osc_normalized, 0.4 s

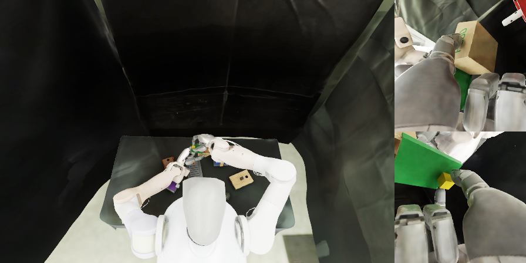R 504 38 263, 1 57 -82, -100 1 0, 22, tips -44 -81 198, -41 -109 196, -22 -78 97, -3 -80 91, 16 -85 80. L 502 -10 194, 20 -98 -8, 98 20 0, 52, tips -50 67 198, -49 132 199, -25 78 97, -3 80 93, 15 86 83. Camera -113 10 1352, 56 0 -83, 0 -100 -1

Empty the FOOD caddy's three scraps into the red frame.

[0.002, -0.036, 0.030, 0.003, -0.002, -0.002, 0.31, -0.013, 0.023, 0.008, -0.010, -0.029, 0.010, 0.000, 0.000, 0.000, 0.000, 0.000, 0.000, 0.000, 0.000, 0.000, 0.000, 0.000, 0.000, 0.000, 0.000, 0.000, 0.85, 0.000, 0.000, 0.000, 0.000, 0.000, 0.000, 0.000, 0.000, 0.000, 0.000, 0.000, 0.000, 0.000, 0.000, 0.000]
